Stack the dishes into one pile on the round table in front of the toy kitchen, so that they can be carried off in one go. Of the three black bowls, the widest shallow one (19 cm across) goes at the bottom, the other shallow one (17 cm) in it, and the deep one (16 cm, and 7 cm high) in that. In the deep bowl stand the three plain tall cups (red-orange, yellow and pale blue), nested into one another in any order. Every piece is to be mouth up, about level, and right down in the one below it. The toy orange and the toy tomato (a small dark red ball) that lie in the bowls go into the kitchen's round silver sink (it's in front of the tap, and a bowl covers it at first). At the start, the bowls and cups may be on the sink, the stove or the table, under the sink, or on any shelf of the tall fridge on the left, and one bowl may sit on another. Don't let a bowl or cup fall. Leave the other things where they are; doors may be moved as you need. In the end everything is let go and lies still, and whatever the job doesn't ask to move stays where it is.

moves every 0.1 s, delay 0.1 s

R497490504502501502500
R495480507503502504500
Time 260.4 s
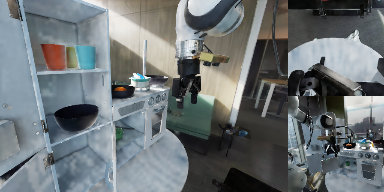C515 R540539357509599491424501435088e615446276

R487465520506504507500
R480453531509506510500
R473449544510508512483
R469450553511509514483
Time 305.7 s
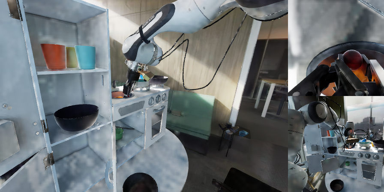C515 R475552426472595510474503403033e565458330

R501500497500500501514
R501499497500500501510
R502498498500500500510
R502497498
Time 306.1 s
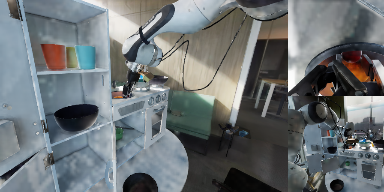C515 R474553426471595510474503403044e565458329

R502497498
R502497499
R502499499
R502500500
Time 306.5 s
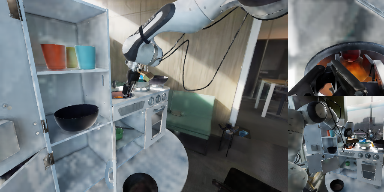C515 R474552425471595511474503403044e566457329

hold
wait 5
R502490499
R504481499
R506467498
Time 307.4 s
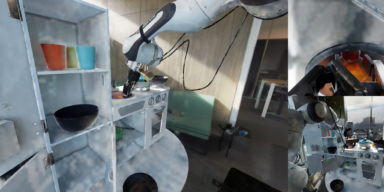C515 R475551425471595511474503403044e567456328

R508456498
R512443500
R516435502
R526432510501500496500
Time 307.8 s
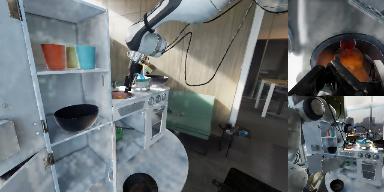C515 R478537425471595510475503403044e570453325

R534432518503499492500
R542436528504498489494
R545441535505497488494
R546447542505496488493
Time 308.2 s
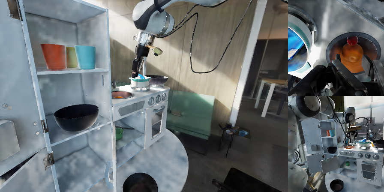C515 R490517430478597513478509403037e575451323

R546451547505494488500
R545455552505494487495
R544459557506494487500
R535470557505494488500
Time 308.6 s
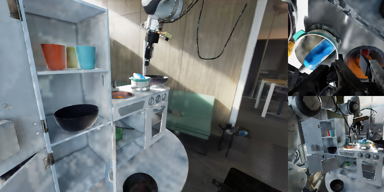C515 R507501441489598518484516403032e576452326

R528479555505495489500
R523486553504495490500
R515492544503496492500
R511503541503497494500
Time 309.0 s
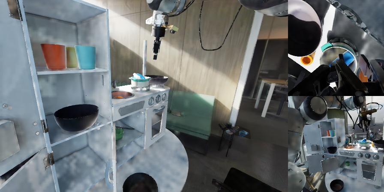C515 R517494453497598521490521403032e573457334

R508511539503497495500
R507516536502497495500
R506516533502498496500
R505513528502498497500
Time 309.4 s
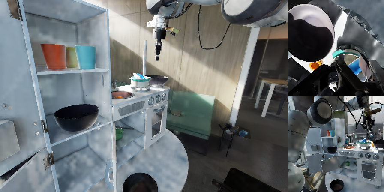C515 R520497461500597523493523403032e571462340

R503512523501499498500
R501511518
R499511515
R498512514
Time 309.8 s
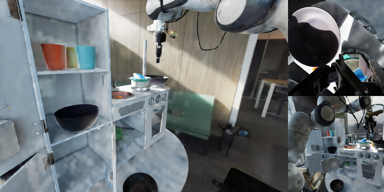C515 R521500464501597523493523403032e570464343

R498512514
R498512514
R498511515
R498509514
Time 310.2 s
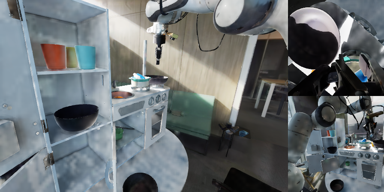C515 R522503465502598522493522403032e570465344

R498507513
R498505512
R497505512
R497505512
R497505512
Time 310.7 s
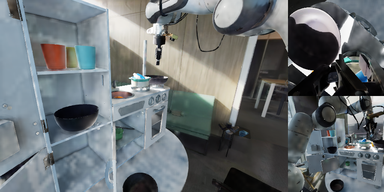C515 R522503466502597522493522403032e569466344

R498504510
R498503507
R497500504
R497499501
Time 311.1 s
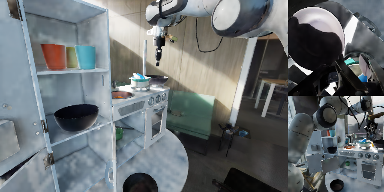C515 R522505468502597523494524403032e569467345

R498498500
hold
hold
hold
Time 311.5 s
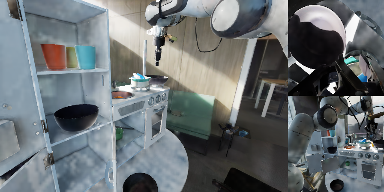C515 R521504468501597524494524403032e569467346

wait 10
R500508501
R500516503
R501530507
R501541511
R500535511
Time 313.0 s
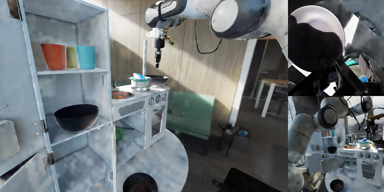C515 R521510469502597522494522403032e569468346

R500535511
R500531509
R500525508
R500523507
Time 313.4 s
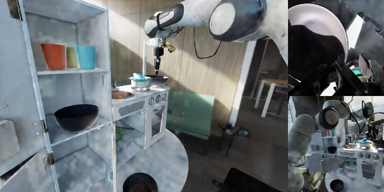C515 R522521472503598522494522403032e568469347

R500520507
R499517506
R499513505
R498511505
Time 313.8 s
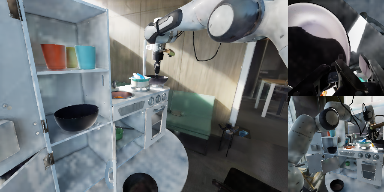C515 R522526473503597522494522403032e568470348

R498510505
R498510505
R499511505
R499511505
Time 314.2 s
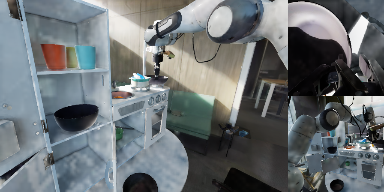C515 R522529474503597522494522403032e568470348

R499508504
R498505503
R498502503
R498501502
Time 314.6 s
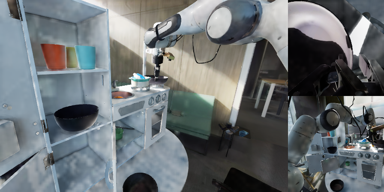C515 R522531474503597522494522403032e568470348

R498500502
R498500501501499502468
R499500499501499501468
R499499498500500501472
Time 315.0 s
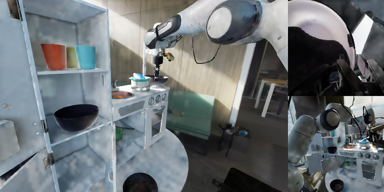C515 R522531475502597524494524403018e568470348

R500498497500500501482
R500497497500500500492
R500499496499500500495
R500500497499500500495
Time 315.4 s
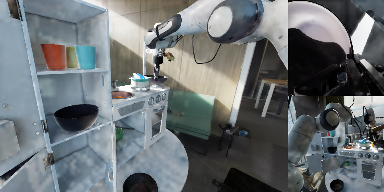C515 R522531475501597524494524403005e568470348

R500501498499500500495
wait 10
R501492499
R501484499
R511474491500501499495
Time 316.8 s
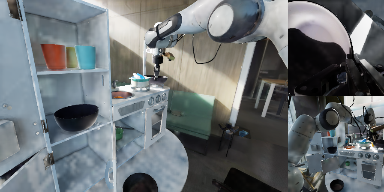C515 R522530474501597523494523403005e569469347

R520465485501503499495
R530469478502505499495
R538477471503508499495
R542487466503510499495
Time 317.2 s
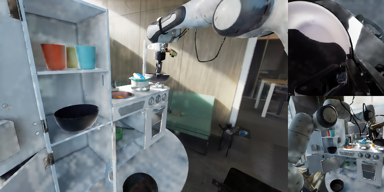C515 R527524469501598520492520402005e572464343

R533492473504509498495
R531498473505509498495
R530501472505510498495
R533504470506511499495
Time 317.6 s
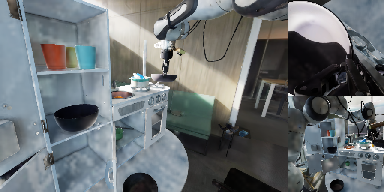C515 R536524459504598518485518403005e577456334

R527501477506509499495
R527502476506509499495
R527504475507510499495
R529507472507511499495
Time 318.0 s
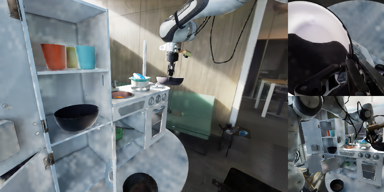C515 R544528450506598517478518404005e582450326

R523504479507509499495
R521506478507509500495
R521508477507510500495
R522512475507511499495
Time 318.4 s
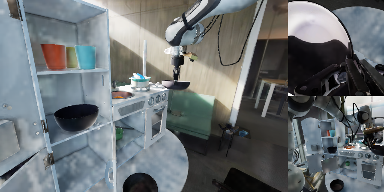C515 R551533441508598516471518406005e587447319

R518507482507509499495
R515510481507508500495
R514512481508509500495
R514517478508510500495
